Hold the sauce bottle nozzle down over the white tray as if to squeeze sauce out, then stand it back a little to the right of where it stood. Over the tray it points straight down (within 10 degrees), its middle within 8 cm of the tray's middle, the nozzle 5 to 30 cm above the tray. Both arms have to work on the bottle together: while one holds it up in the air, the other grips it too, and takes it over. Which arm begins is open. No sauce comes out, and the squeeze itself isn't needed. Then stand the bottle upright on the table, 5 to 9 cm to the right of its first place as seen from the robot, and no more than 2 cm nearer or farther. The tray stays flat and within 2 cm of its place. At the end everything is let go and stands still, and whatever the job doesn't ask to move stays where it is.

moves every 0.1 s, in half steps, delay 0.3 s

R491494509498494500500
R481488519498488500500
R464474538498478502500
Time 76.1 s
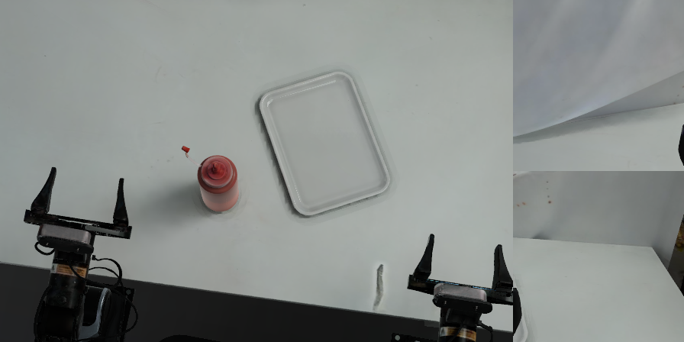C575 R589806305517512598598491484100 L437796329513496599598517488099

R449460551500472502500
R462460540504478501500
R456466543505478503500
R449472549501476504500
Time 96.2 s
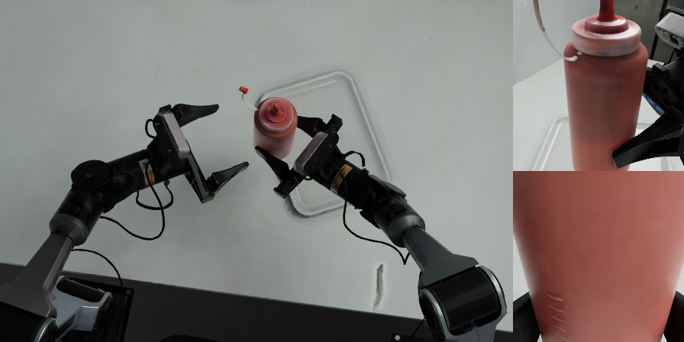C575 R510811352423524560561498579070 L495792344586527543544501410099

R494520491495496497490 L506494499
R494518491495496497490 L506494501
R494518491495496497490 L506494501
R494518491495496497490 L506496499
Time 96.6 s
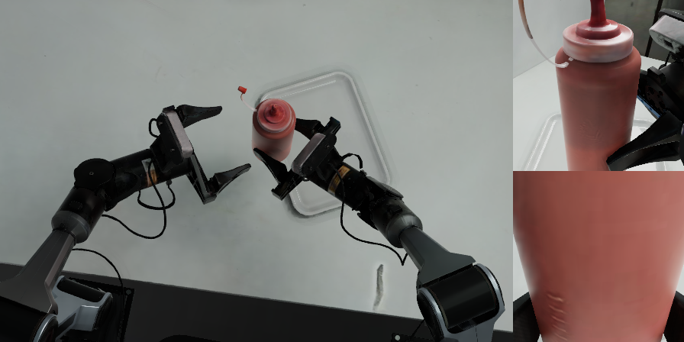C575 R510813352424525560562500579070 L495793344587528542543500410099

R494516491 L504498499
R495512493
R497506494
hold
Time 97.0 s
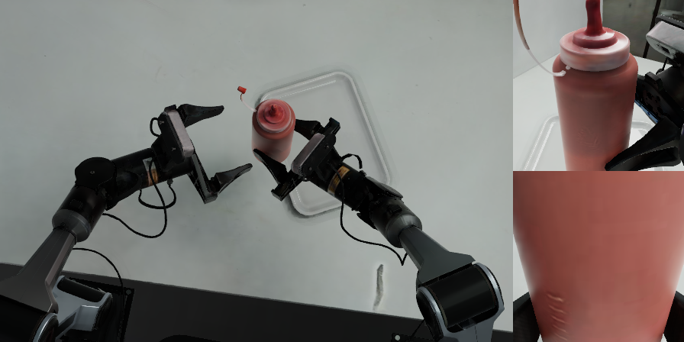C575 R509814352424526559561500579070 L496793343587528541542500409099

hold
hold
hold
L513504508
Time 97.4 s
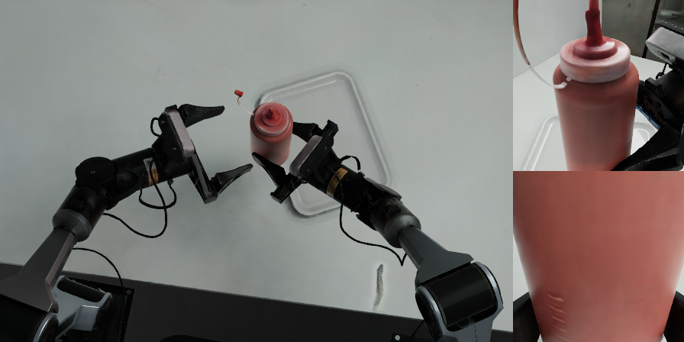C575 R509815351423527558560501580070 L496793343587528541542500409099

L527510514
L540518524
L543520532
L542520532
L530514524
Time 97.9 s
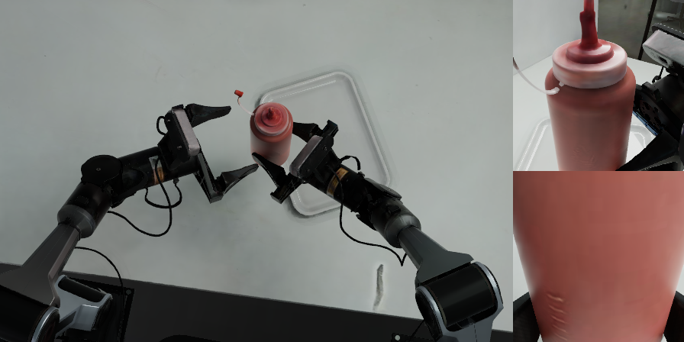C575 R509815351423527558560501580070 L500794344588527539541497409099

L524512521
L521510517
L519508517
L514508514
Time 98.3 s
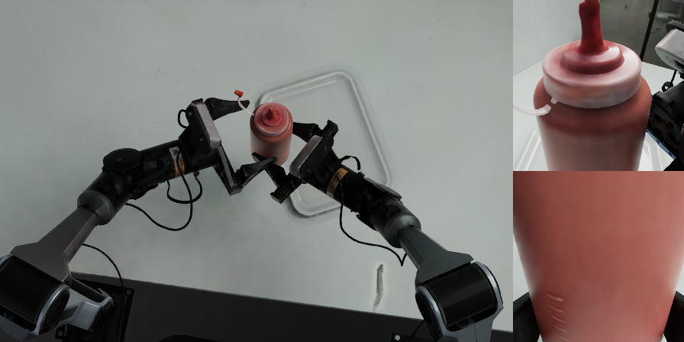C575 R509815351423527558560501580070 L507797348588527539541497409099

L512506512
L506506509
L506506509
L508506511
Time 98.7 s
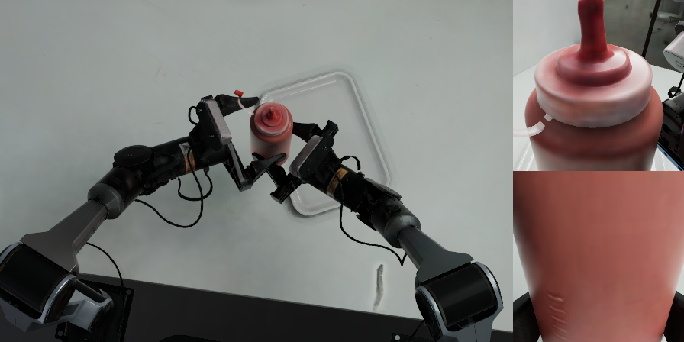C575 R509815351423527558560501580070 L510798350588527539542498409099

L510506511
L506504509503498504460
L501504506503498504460
L499502504503498504470
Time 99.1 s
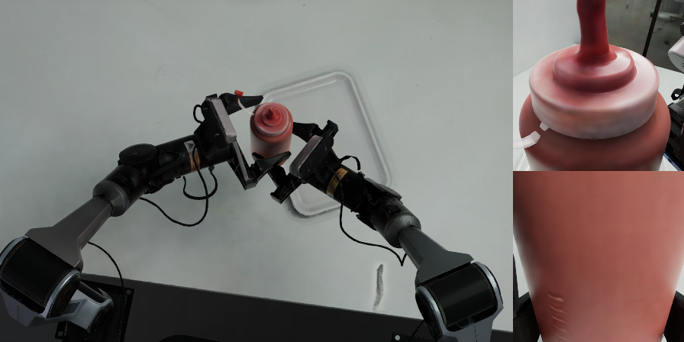C575 R509815351423527558560501580070 L512799351588527540542498409099

L497502505503498504486
L497502505503498504486
L497502505503498504486
L497502505
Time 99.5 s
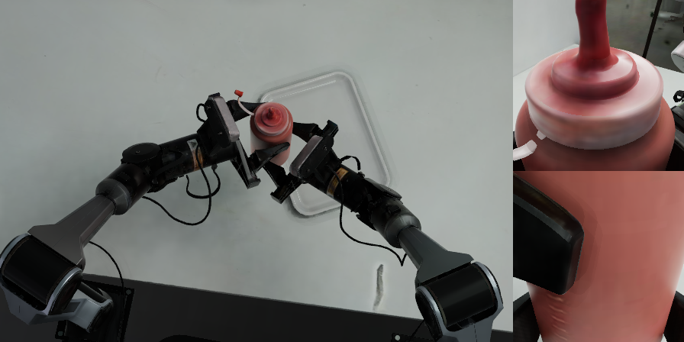C575 R509815351423527558560501580070 L513799351588527540542498409069

L497502505
L497502505
L496502503
L496502503
hold
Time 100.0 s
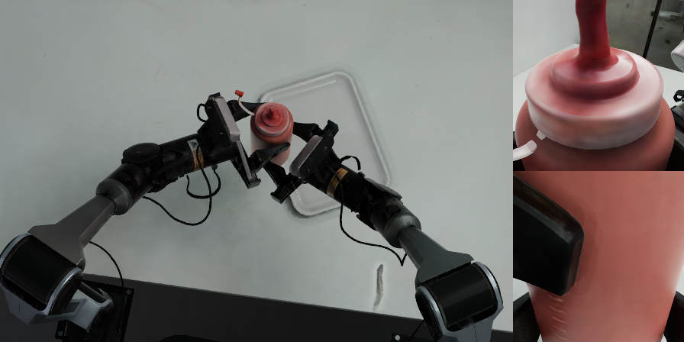C575 R509815351423527558560501580070 L513799351588528540542498409069

R500500500502500500531
R500500500500500500531
R500502500500500500522
R500506500500500500505 L507488491499506492490
R500506502 L507488491499506492490
R500508502 L507490491499504494490
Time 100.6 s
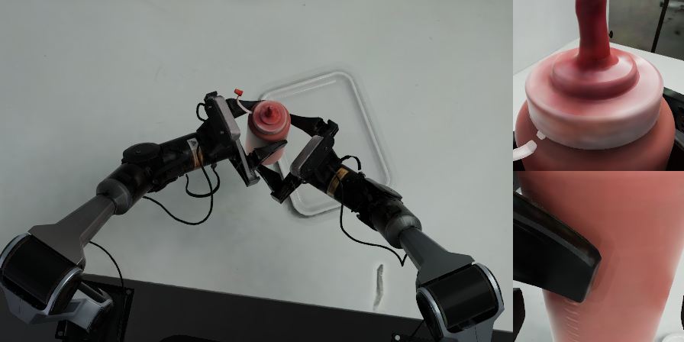C575 R509814351423526558560500580099 L511801353585531543544502410069

R500508500 L505494493
R515504490
R531498479
R553488465500504500500
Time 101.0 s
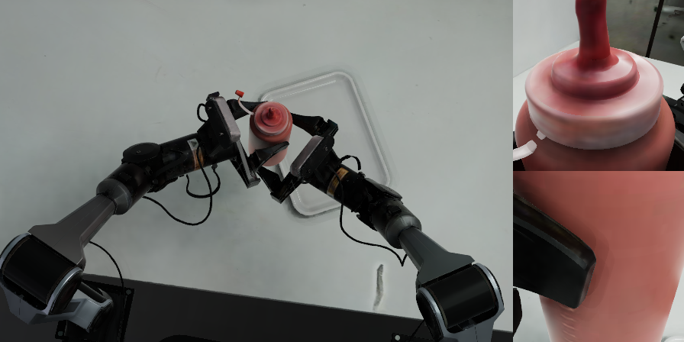C575 R509814351423526558560500580100 L512800352587529541542501409069

R566478459500508500500
R560478460500508500500
R563474466500514502500 L494502491498496498490
R570474469502518502500 L491504483498494498490
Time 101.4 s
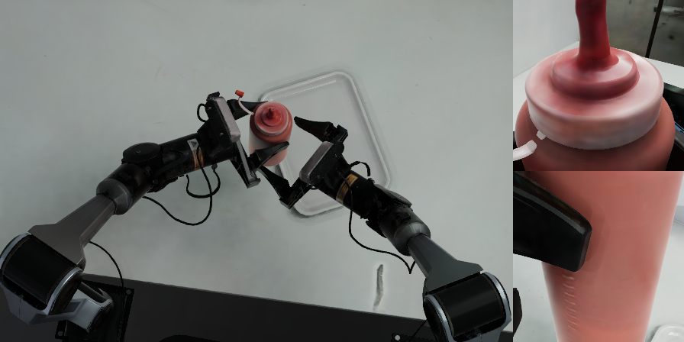C575 R515812346424526560562500578100 L512799352587529541542501409069

R578474467502522502500 L490506475500492500490
R585474472502528502500 L484516466502488502490
R587474476500532502500 L479526459502484502490
R586476478500532502500 L477534455502482502490
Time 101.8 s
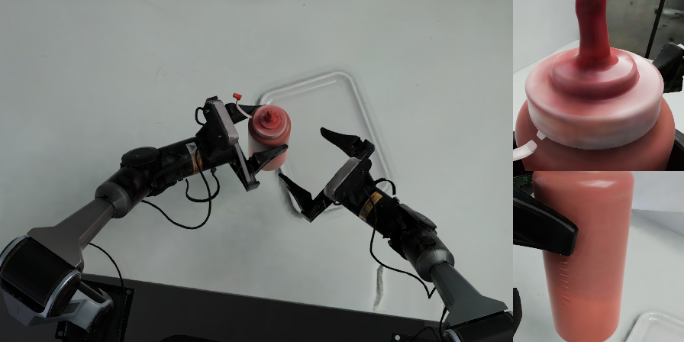C575 R526806341429522566568499573100 L512800349586528542544498410069

R584476481500534502500 L477548459503482504490
R580478483501534504500 L478562463505484503490
R580478483501534504500 L481570467504486501490
R584478483501536504500 L486568476504490499490
